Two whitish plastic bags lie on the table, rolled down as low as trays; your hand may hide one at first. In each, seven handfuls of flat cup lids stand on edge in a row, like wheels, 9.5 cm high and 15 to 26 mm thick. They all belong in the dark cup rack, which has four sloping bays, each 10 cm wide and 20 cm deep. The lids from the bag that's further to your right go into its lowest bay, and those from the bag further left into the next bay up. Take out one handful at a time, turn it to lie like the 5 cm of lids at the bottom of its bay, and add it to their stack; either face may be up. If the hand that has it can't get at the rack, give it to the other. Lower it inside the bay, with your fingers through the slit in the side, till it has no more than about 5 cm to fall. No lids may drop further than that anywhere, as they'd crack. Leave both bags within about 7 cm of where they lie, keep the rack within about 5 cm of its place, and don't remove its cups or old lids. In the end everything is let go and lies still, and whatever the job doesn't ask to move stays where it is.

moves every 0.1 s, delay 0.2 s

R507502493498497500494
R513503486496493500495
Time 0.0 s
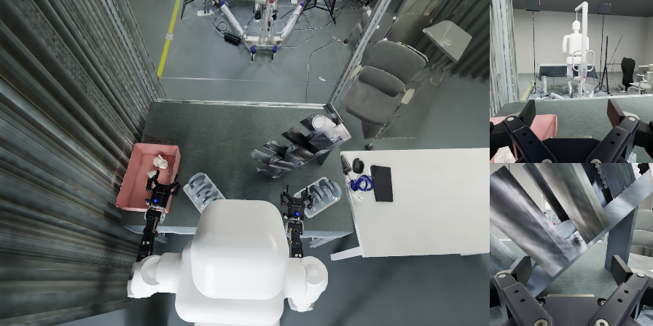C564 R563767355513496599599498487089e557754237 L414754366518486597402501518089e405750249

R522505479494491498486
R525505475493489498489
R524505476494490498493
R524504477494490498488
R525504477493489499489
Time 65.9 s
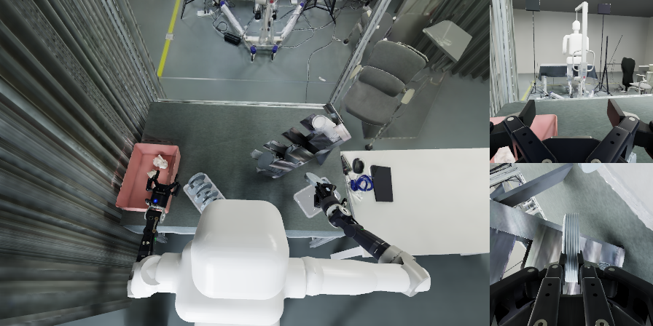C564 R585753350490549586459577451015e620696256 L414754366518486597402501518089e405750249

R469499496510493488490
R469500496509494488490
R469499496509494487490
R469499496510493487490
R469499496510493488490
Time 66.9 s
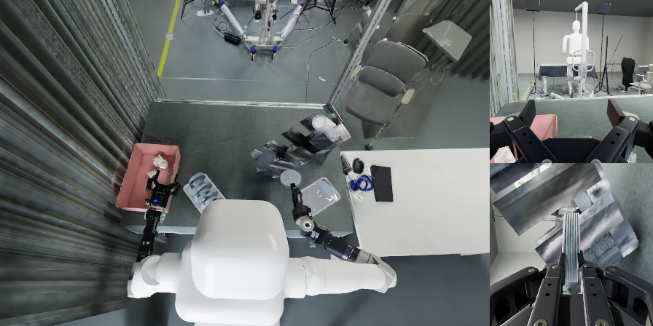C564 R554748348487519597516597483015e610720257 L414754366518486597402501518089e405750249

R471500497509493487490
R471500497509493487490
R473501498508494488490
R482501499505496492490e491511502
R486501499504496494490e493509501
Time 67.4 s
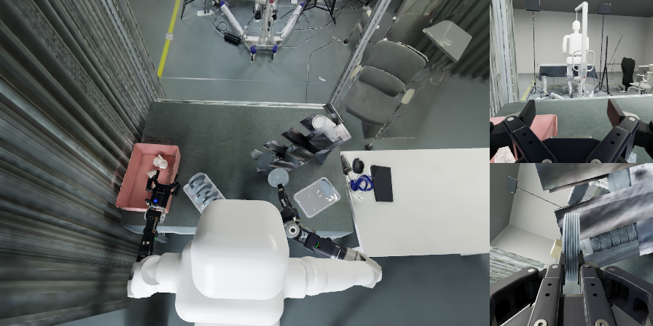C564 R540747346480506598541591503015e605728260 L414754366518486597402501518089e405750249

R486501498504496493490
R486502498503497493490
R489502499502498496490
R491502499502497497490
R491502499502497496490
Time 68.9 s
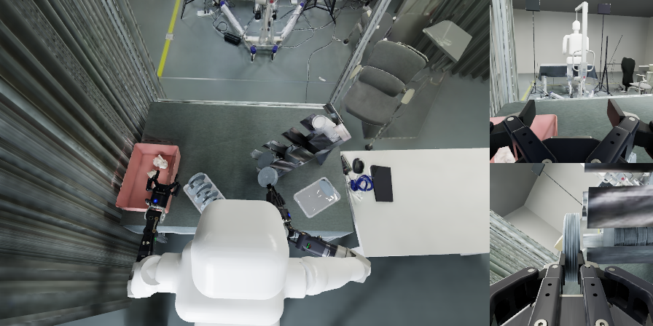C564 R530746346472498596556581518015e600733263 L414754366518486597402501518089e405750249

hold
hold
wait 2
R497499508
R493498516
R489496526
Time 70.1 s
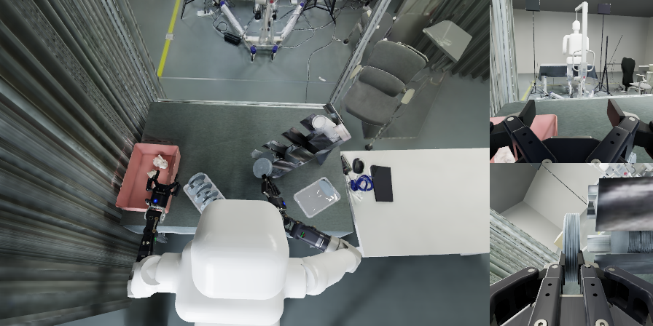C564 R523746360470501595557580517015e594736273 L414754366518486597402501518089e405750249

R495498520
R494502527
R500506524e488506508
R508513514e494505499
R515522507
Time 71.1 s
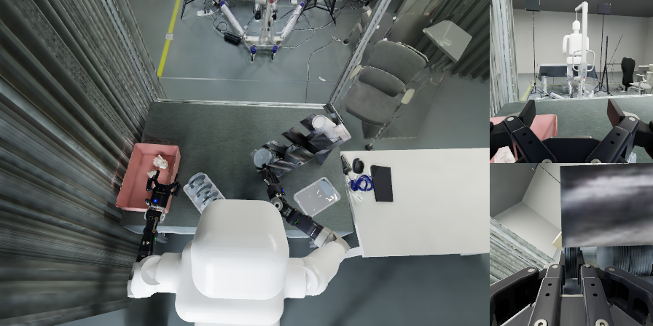C564 R526754375470500595556581518015e587739280 L414754366518486597402501518089e405750249

R501501500500500500511
hold
hold
hold
hold
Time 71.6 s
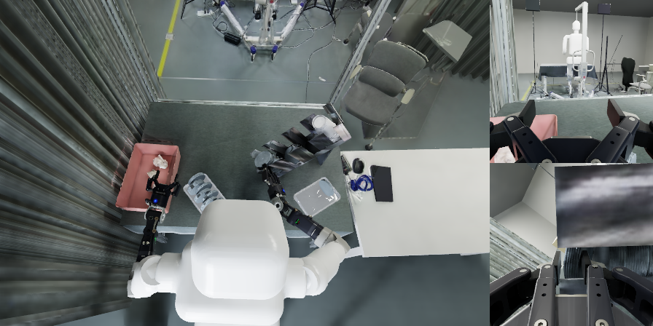C564 R527755375470500596556581517027e588739278 L414754366518486597402501518089e405750249

R503500492
R506500486
R510501476
R511500469
R520504472499499496500
R528507478498497492500
R523505487498497493500
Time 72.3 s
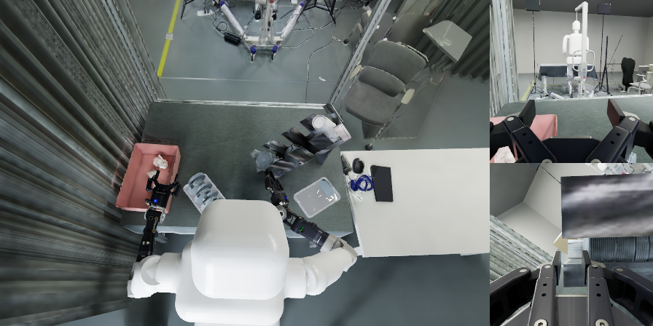C564 R532755363470500595557580518027e595736272 L414754366518486597402501518089e405750249

R523506493498496492500e517485490
R530508496498494489500e519481491
R533508498498496489500
R533507499498496489500
R534508498498494488500
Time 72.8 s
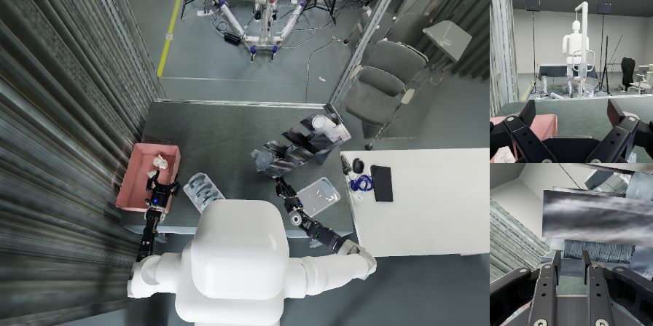C564 R545758359462510592568570520027e605726266 L414754366518486597402501518089e405750249

R533507499499495488500
R532507499498495488500
R534508499498495488500
R532506499498496489500
R531507498498495489500
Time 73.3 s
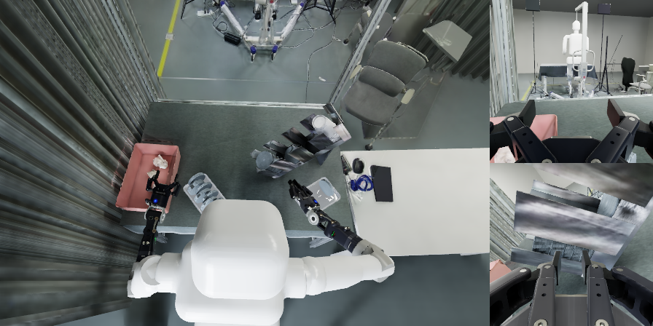C564 R561763357456522587579556526027e612715265 L414754366518486597402501518089e405750249

R534507499498494488500
R533507499498495488500
R532506499499495489500
R534507499498495488500
R532507499498496489500
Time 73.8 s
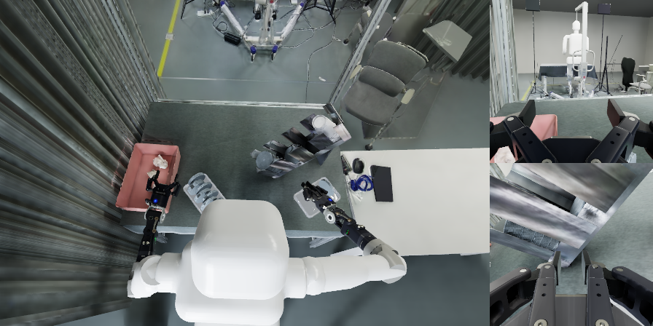C564 R576767356453535581586540532027e616708264 L414754366518486597402501518089e405750249

R532506499498495489500
R534507499498494488500
R532505500499496489500
R531506499498496489505
R532507499498495489505
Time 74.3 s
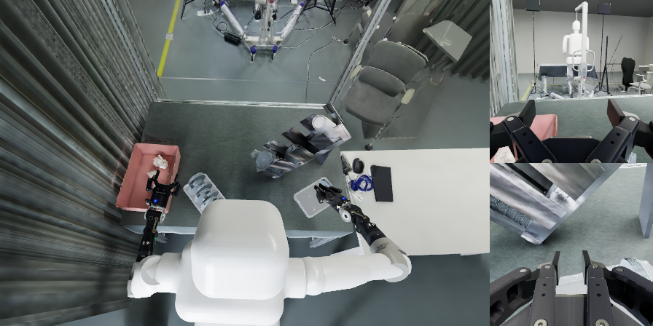C564 R593771354454548575589523540027e617704265 L414754366518486597402501518089e405750249

R530505500499496490500
R517503501499498494500
R512503501499498496500
R513503500499497495500
R514503500500497495500
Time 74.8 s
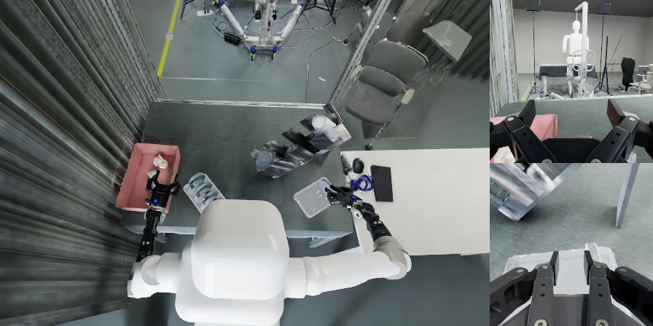C564 R605774353457558569588511545032e617704267 L414754366518486597402501518089e405750249

R510502501500498496500
R508502501500499497500
R506501500500499498500
R505501500500499498500
R505502501500499498500
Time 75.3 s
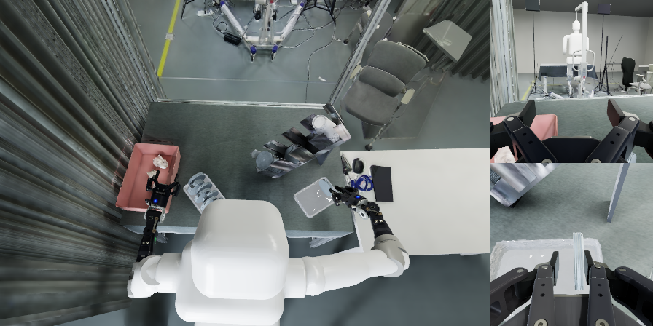C564 R611776352459562567587505548032e616704269 L414754366518486597402501518089e405750249

R506502501499499498500
R505501501
R502500501
hold
hold
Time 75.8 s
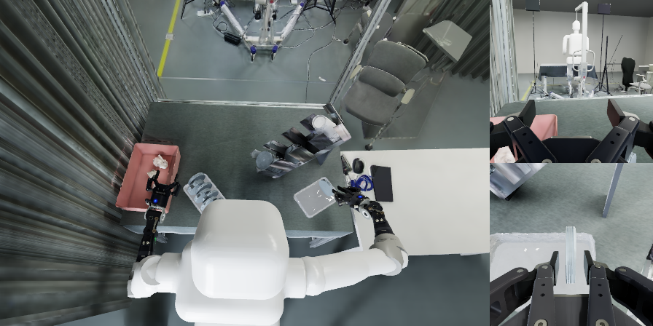C564 R613776352460564566587503549032e616705270 L414754366518486597402501518089e405750249

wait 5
R499504501 L502501498499501501500
R499507502 L504503496498502501500
R498515504 L506504494498503501500
R497520505 L506505494498503501500
R495520505 L506505494497504502495
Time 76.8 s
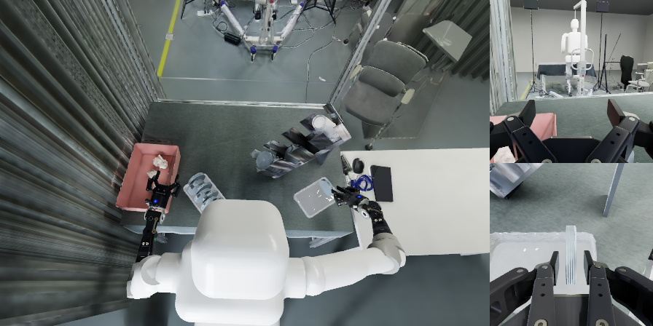C564 R613780353460563566587503549032e614708272 L416755365520488597402500520089e405750248

R497516504 L507505493497504502495
R498510503 L509506492497505502493
R499506502 L511508490496506502495
R500502501500499500468e500496506 L511508489496505503493
R500500500500499500468e501494505 L511508489496505503495
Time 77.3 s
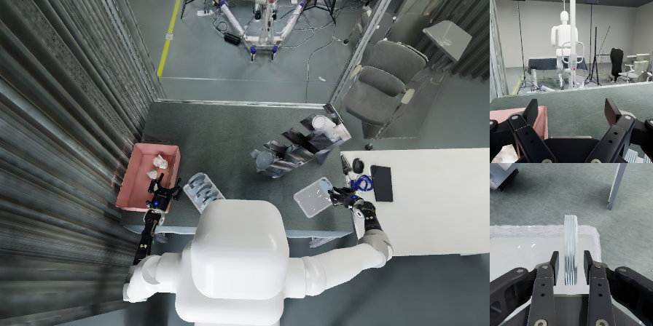C564 R612787355460563566587503549032e611713276 L419757361528494596404498528082e402748245

R502499500500500499480 L511508489495506502494
R503498500501501499488 L511507489495506502500
R501499500500501500489 L511507489496506503494
R502500499500500500489 L511508490496506503495
R501493500 L510508490496506502494
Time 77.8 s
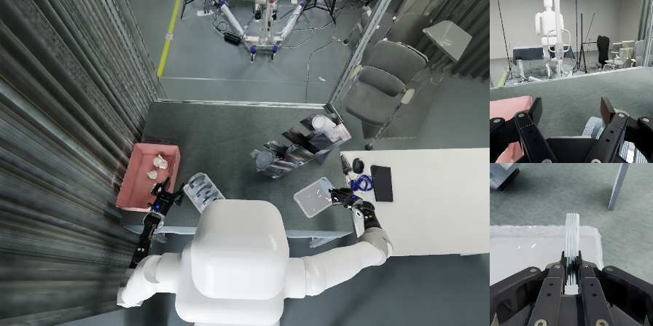C564 R611787355460563566587503550011e611712277 L425761355537502593407496537074e399746242

R500487500 L511508489496506502500
R500475500 L509507490496505502494
R498466500500501501490e515470489 L508505492497504502495
R498463500e514468488 L507505493497504502500
R500477500 L505504495498503501500
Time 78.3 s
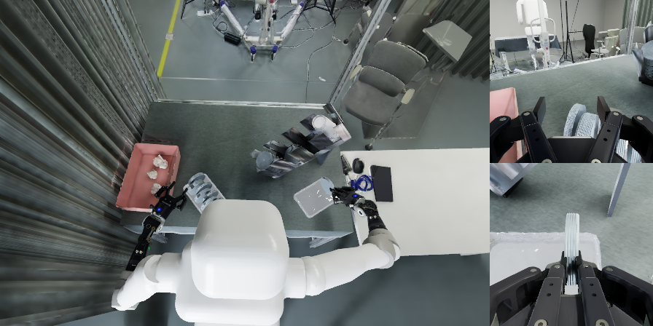C564 R610778355459563566587504550011e614706274 L429764351545509589411496546065e397744240

R487485499502503505490 L505504495498503501500
R472486497503506510490 L507505493497504502500
R471487493502505510490 L507505492497504502500
R471491493501505511490 L508505492497504502493
R468494494502506512490 L508506492497504502493
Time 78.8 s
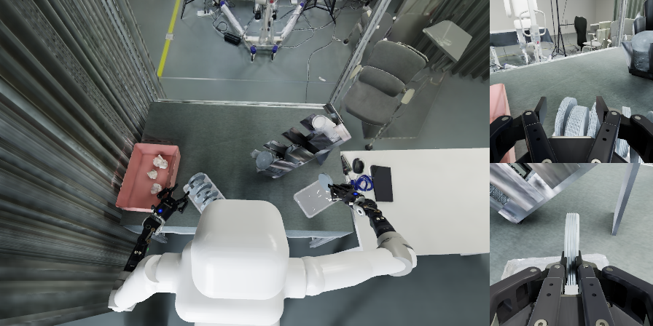C564 R602768354457556571589512545011e618698268 L432766347550515585414495551064e395743240

R470496494502505511490 L507505493497504501495
R470497494502505511490 L507505492497504501495
R467496494502506512490 L508505492497504502500
R468497494501505511490 L508506492497504502500
R468497494501505511490 L507505492497504502500
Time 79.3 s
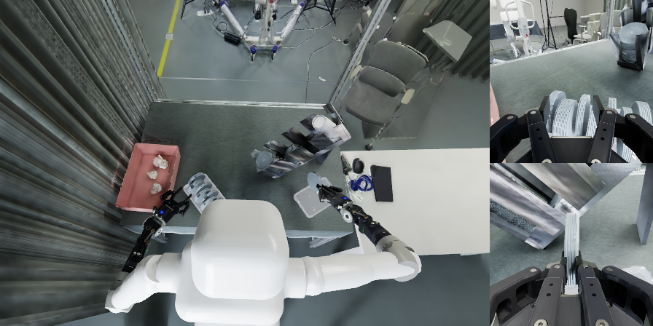C564 R586764353454543578589528536011e619697265 L435769344555520581418495557055e393741239

R465497494502506512490 L507506492497504502500
R466497494502505511490 L507505493497504501500e491493502
R466498494501505512490 L508505492497504501493e490492502
R465497494501506513490 L507505492497504502493
R465497494501505511490 L507505493497504502495
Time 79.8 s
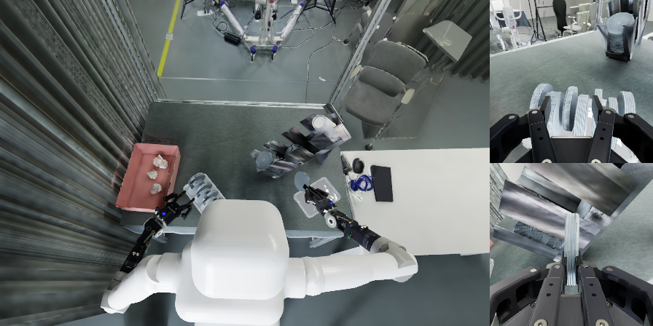C564 R570761351455530584585544529011e617702265 L439771340560526576422496563052e391740239

R466496494502505511490 L507505493497504502495
R465494495502506513490 L508505492497504502500
R466495495501505512490 L507504493498504502500
R467492495502505512490e489526496 L507504493498504502495e492494504
R466490495502506512490e487529495 L508505492497504502500e491493505
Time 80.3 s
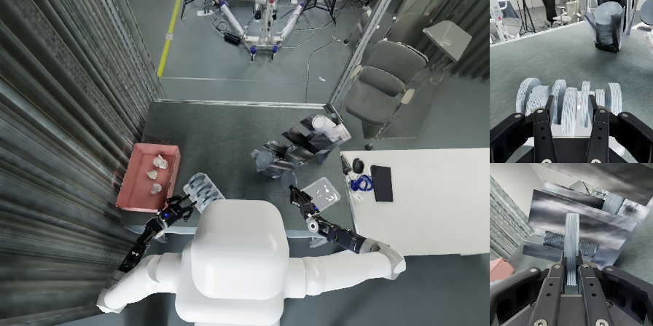C564 R553758349459517590576560523011e614711266 L442773336564531570427497568045e389738240

R468492494501505512490 L507504493497504501500
R471490495501504511490 L506504494498504501500
R475489496501505510490 L506504495498503502500
R478490496501504509490 L505503495498503502500
R482492497501503507490 L505502496
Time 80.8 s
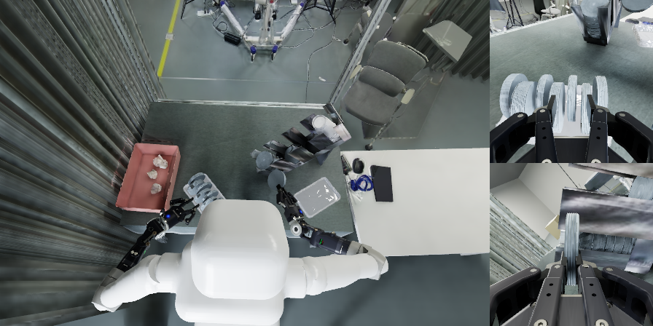C564 R539752348466506594566573519011e608723266 L445776333567537565431498572041e386736241

R487494498501502505490 L503502497499502500500
R489495498500502504490 L504502497498502500493e493494506
R491496498500502503490 L504502497498502501493e492494506
R492496498500501503490 L503502497499502502495
R493497499500501503490 L503501497
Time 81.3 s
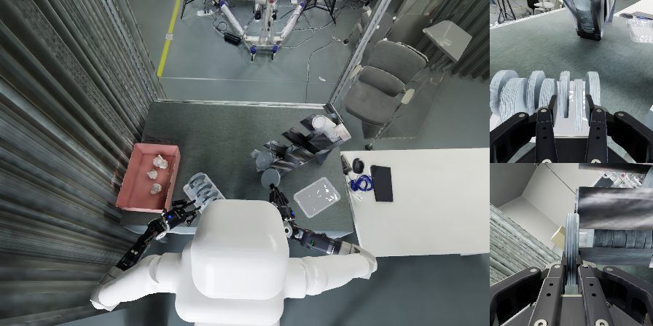C564 R532749347470501595560578518011e603729266 L447777331569539561434499575036e385735242

R494497499500501503490 L503501498499502501500
R494497498500501503490 L503502497
R494497498 L502502497499502500500
R496498499 L501502498
R498499499
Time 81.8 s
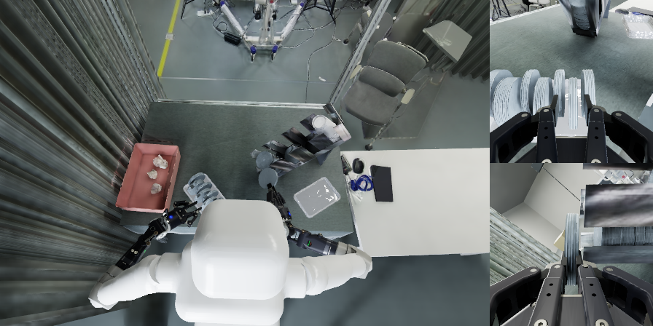C564 R529747347471499596557580518011e601731266 L448778329570541559436499577034e384734243

Re498503497
hold
hold
hold
hold
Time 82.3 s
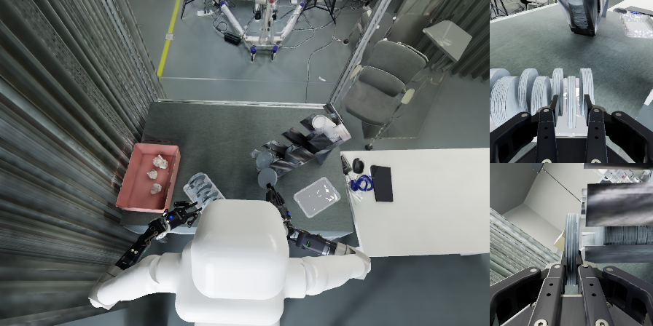C564 R529747347471499596557580518011e600732266 L448778329570541558436500577034e383734244

hold
hold
Le490491507
Le482483515
Le480480518
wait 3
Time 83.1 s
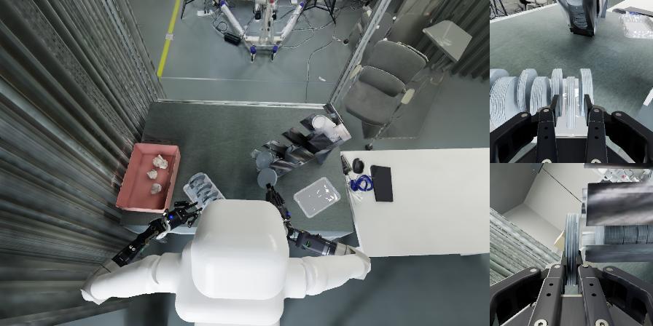C564 R529747347471499596557581518011e600732266 L449778329571541558437500578034e379730248

hold
hold
hold
hold
hold
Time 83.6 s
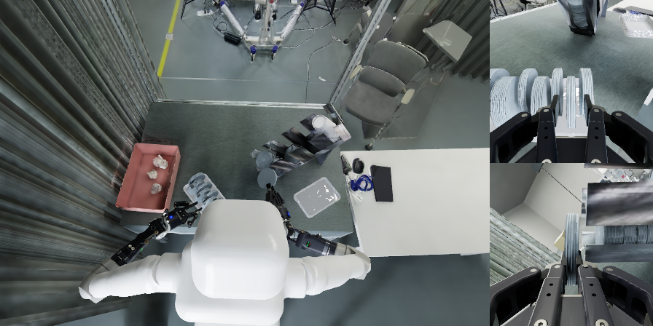C564 R529747347471499596557581518011e600732266 L448778329570541558436500577034e378729249

hold
hold
R496499509 L502504501
R493498517 L503509502
R490496527499499500490 L505515504
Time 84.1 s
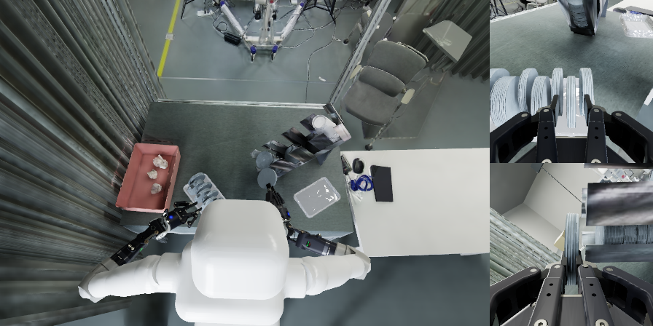C564 R528747348471499596557581518011e599733267 L448779329570541558436500577034e379729250

R487496532 L506519505
R490494527 L505516504
R490496526 L505515503
R489497531 L506517504
R492496521 L505511502
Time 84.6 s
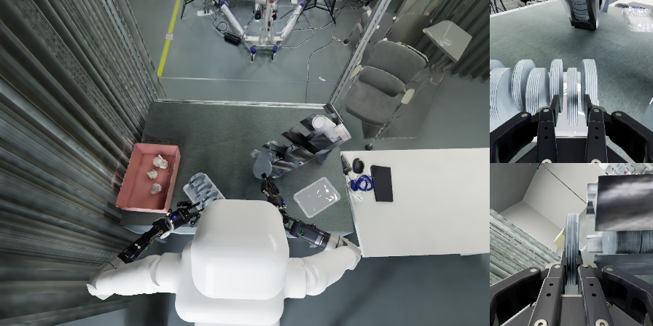C564 R523746361470501595557581517011e594735276 L450787331570541558436499577034e382734251

R494498522 L503505501
R493502530 L502504501
R495498522e487505509 L502504501
R506509511e495504499 L501502500500500500466
R515523508 L501501499500500500466
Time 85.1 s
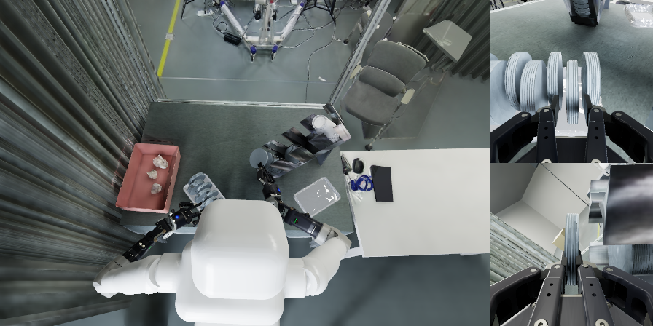C564 R519745374470500595557581518011e588737283 L452790332570541558436499577034e385736252

R513520506 L501500499500500500479
R508511503 L501500499500500500490
R504504501500500500514 L501501499500500500490
R503502500500500500513 L501501499500500500490
R502501500500500500510
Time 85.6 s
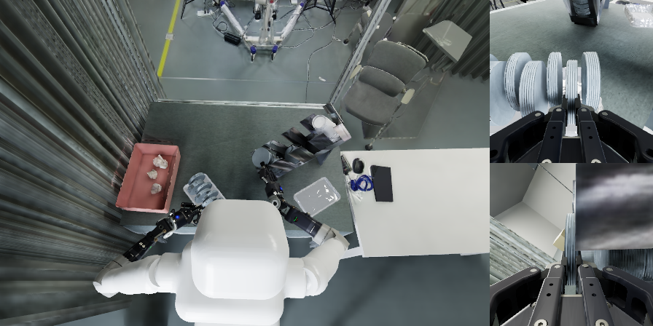C564 R524752376470500595556581517013e587738282 L452790332570541558436499577011e385736253

R502501500
R502501500
R502501500
hold
R501501498 L500495500
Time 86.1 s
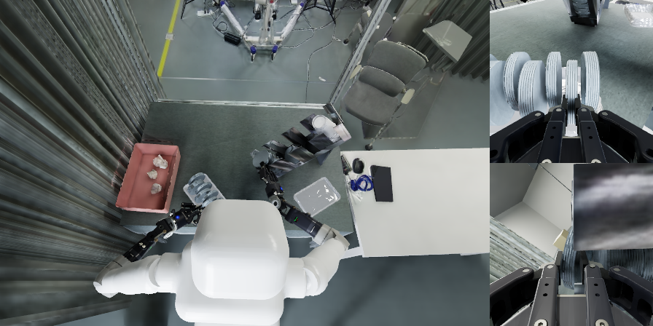C564 R524752376470500595556581518023e587738282 L452790332570541558436499577011e385736252

R502501495 L500489500
R503500491 L499477501
R504499488 L498467502
R504500488 L498464502
R504500487 L501465503498502497490
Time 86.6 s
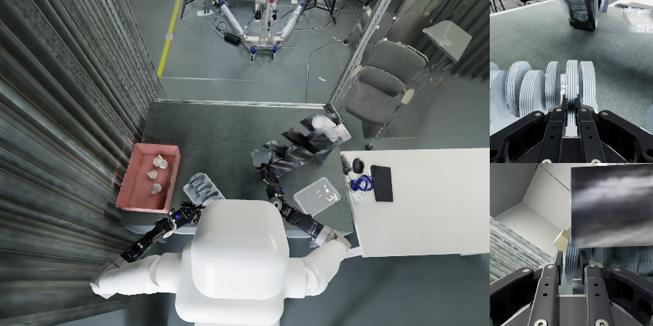C564 R525752373470500595556581517023e589738280 L453782332570541558436500577011e382734252

R505500486 L504465505495503495490
R505501486 L504465508496503495490
R503496485500498500500 L506464509495504493490
R501491483501496501500 L509465510493505491490
R500492486501496502500 L507471510495504493490
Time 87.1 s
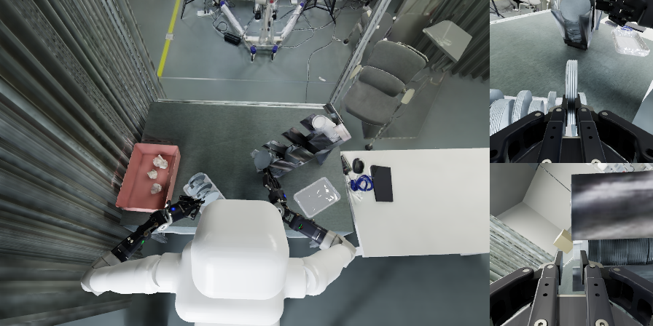C564 R527751366469500595555581518023e593736276 L455765333577539551440514579011e378728256

R496487489502494503500e507497491 L508468511494505492490
R492479489503492505500e507496493 L511461512491506489490
R492475490503491506500 L512457514491506489490
R492475490503491506500 L513458513491507489490
R492474491503491505506 L514459514491507488490
